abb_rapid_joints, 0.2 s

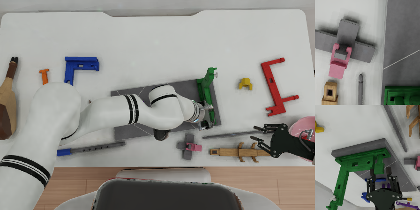R joints -20 93 -72 -80 105 93 68, 206 -256 201, 39 78 -49, -92 35 -17, 22. L joints -76 -120 153 55 106 38 -352, 278 -153 74, 6 -46 -89, 99 13 0, 38. Camera 145 3 861, 22 1 -98, -2 -100 -2
T_ROB_R: MoveAbsJ [-19.7,93.1,-71.6,-79.8,104.8,93.0,67.8], vmax, fine, tool0;
T_ROB_R: g_MoveTo 21.6;
T_ROB_L: MoveAbsJ [-76.0,-120.2,153.1,54.8,106.5,37.8,-352.3], vmax, fine, tool0;
T_ROB_L: g_MoveTo 37.5;

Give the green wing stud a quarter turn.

T_ROB_R: g_MoveTo 22.1;
T_ROB_L: MoveAbsJ [-75.2,-115.6,153.1,63.0,109.1,39.7,-357.5], vmax, fine, tool0;
T_ROB_L: g_MoveTo 37.9;
